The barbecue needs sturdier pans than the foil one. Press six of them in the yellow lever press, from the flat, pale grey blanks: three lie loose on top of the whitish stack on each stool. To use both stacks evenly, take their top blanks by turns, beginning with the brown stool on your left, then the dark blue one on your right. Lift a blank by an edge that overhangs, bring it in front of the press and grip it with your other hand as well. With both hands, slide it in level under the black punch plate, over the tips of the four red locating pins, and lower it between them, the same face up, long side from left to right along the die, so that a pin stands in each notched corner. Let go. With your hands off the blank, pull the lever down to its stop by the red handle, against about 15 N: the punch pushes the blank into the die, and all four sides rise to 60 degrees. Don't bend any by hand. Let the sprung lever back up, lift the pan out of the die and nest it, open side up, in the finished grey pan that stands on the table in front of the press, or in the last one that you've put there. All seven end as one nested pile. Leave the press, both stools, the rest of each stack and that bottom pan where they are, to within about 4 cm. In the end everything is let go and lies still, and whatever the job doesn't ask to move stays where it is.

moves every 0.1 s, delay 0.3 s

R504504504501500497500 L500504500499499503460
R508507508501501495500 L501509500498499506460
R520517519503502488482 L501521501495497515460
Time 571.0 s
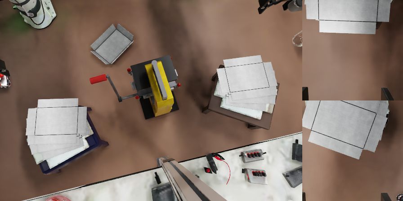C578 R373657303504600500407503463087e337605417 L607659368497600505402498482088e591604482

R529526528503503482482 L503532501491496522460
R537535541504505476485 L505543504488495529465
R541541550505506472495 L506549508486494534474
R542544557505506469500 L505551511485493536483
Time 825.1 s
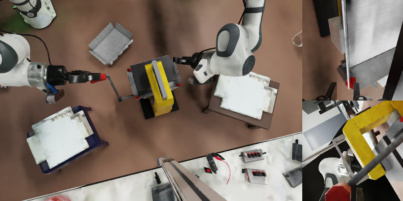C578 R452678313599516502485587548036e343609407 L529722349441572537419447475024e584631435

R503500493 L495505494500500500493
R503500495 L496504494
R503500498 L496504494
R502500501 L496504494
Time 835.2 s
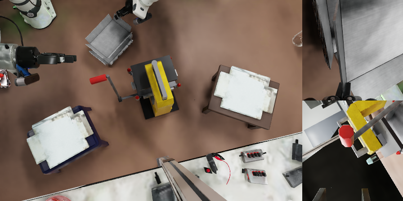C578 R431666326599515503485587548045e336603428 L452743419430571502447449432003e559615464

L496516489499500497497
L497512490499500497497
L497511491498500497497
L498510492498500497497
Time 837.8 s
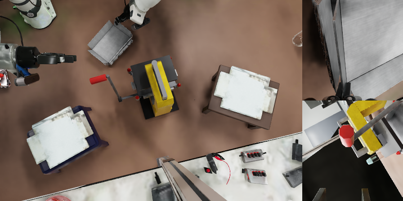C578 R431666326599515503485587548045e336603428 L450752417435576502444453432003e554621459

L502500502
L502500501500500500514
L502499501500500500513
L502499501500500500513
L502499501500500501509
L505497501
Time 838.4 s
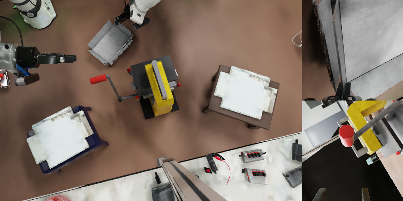C578 R431666326599515503485587548045e336603428 L451751417435576502444453432003e554620459

L507494501
L514483500
L521472500
L529454501501500501534
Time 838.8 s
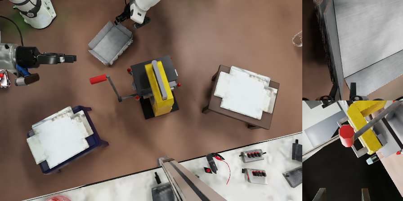C578 R431666326599515503485587548045e336603428 L451751417435576502443453432017e555619460

L536441503501500500534
L539434506502500500530
L541433511502500499522
L535447512502500499513
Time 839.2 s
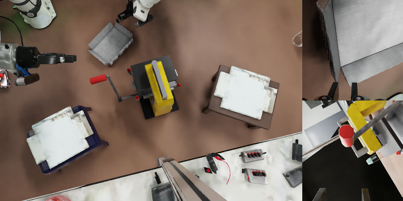C578 R431666326599515503485587548045e336603428 L456742416434575501444452433024e560614466

L529461512501500498505
L519480510
L511494508
L506502505
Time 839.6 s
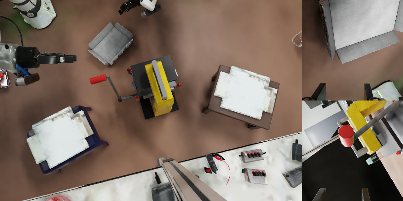C578 R431666326599515503485587548045e336603428 L464725416433574501445451432050e570606481

L502505502
L500505501
L499504500
L499503499
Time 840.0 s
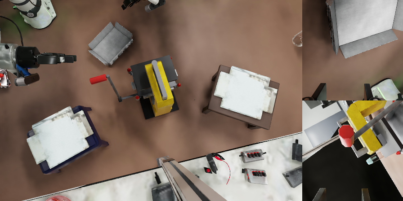C578 R431666326599515503485587548045e336603428 L468719418434575500445452432050e574604489

L499503499
L498503499
L497502499
L497502499
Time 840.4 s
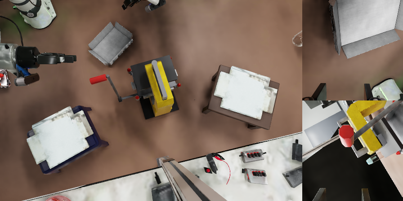C578 R431666326599515503485587548045e336603428 L469719419434575501444453432050e574604489

L497501499
L497500499
L497499499
L497499498
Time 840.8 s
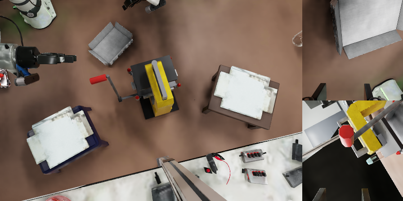C578 R431666326599515503485587548045e336603428 L469720419435576502444453432050e574604489

L498499499
hold
hold
hold
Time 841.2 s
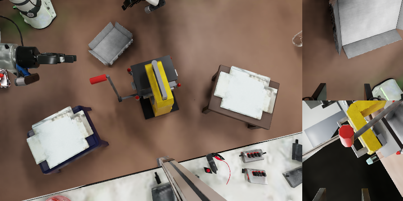C578 R431666326599515503485587548045e336603428 L468720419435576502444453432050e574604488

hold
hold
hold
hold
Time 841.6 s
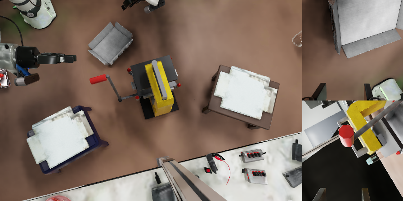C578 R431666326599515503485587548045e336603428 L468720419434575502444453432050e574604488

hold
hold
hold
hold
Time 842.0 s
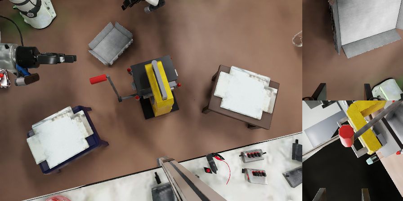C578 R431666326599515503485587548045e336603428 L468720419434575502444453432050e574604488

hold
hold
hold
hold
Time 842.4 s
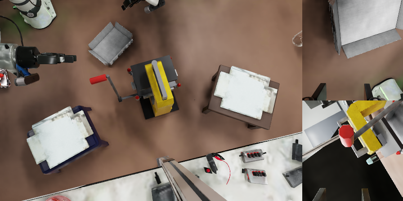C578 R431666326599515503485587548045e336603428 L468720419434575502444453432050e574604488

done
